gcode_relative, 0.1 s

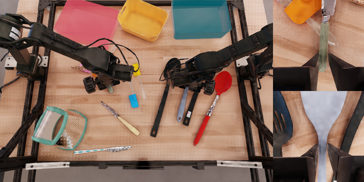R -62 -193 16, 0 -2 -100, -28 -96 2, 15. L -51 141 20, -1 1 -100, 33 -94 -1, 15. Camera -300 27 831, 27 0 -96, 0 -100 0

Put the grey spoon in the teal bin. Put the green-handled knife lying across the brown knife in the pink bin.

T1 G91 G1 X0.0 Y0.3 Z14.1 A0.0 B0.0 C0.0 S0.0
T2 G91 G1 X-2.1 Y2.2 Z14.1 A0.1 B0.0 C0.1 S0.0
